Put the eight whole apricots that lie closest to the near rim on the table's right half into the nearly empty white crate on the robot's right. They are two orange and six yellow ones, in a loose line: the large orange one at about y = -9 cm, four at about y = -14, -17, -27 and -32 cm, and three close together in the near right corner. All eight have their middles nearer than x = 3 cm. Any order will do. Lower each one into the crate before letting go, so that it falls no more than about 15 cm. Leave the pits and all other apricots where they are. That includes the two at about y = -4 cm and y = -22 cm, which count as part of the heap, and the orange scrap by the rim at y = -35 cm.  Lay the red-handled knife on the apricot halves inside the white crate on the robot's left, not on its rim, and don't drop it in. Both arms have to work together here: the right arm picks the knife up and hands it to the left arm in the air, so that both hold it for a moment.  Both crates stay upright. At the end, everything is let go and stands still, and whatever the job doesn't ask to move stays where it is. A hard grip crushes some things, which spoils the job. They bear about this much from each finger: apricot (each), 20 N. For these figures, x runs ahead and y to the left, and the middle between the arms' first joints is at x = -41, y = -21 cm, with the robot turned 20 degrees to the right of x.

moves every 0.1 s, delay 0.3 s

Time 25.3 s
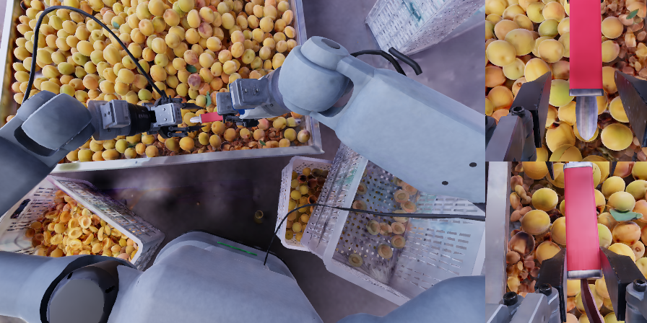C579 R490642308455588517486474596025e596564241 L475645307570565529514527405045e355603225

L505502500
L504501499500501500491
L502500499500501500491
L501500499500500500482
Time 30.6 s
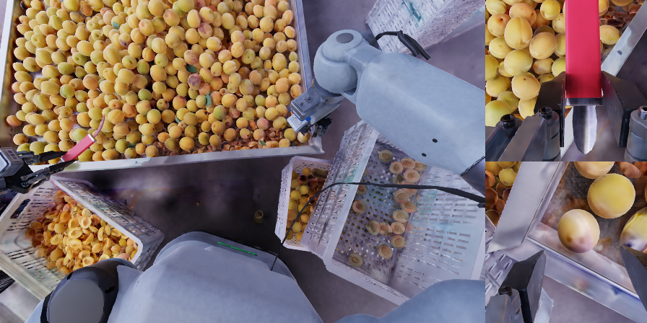C579 R549669307508599493442511581056e586555243 L391641277545575548565510424025e378598154

L477509472497493500490
L477510472498493500490
L478510471498493500490
L479510471497493499490e520491487
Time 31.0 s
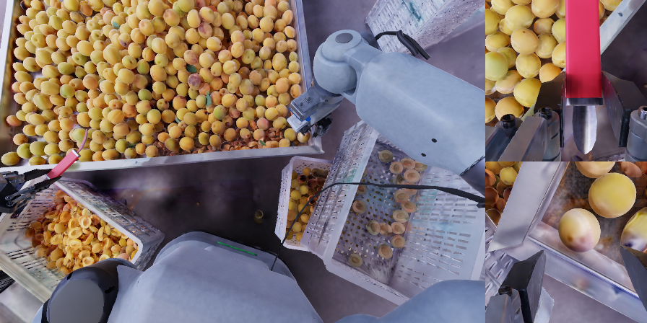C579 R549669307508599492442511581056e586555243 L381645267540577550572507431025e386597147

L480510471497494499490e519489489
L480511470497493500490
L480512469497493500490
L481512470498494500490
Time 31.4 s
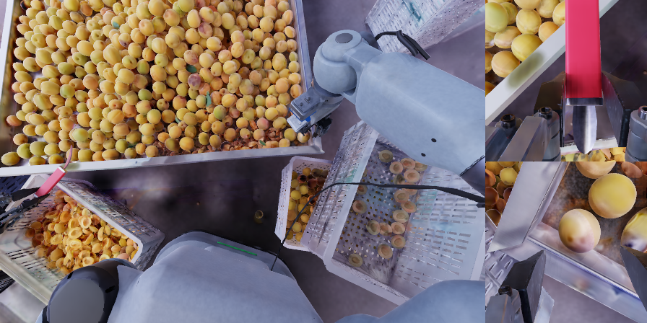C579 R549669307508599492442511581056e585554243 L373648256536578551578505437025e394596141

L481511470498493500490
L481511470497493500490e516493493
L481511470497493500490e514491494
L481511469497493500490
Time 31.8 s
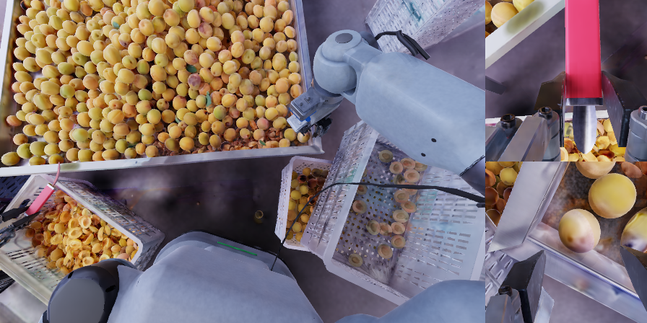C579 R549669307508599492442511581056e585554243 L365653244530580551583504445025e400594137

L481511469498493500490
L489507481499496499490
L491506484499497499490
L490507482498497500490e505492499
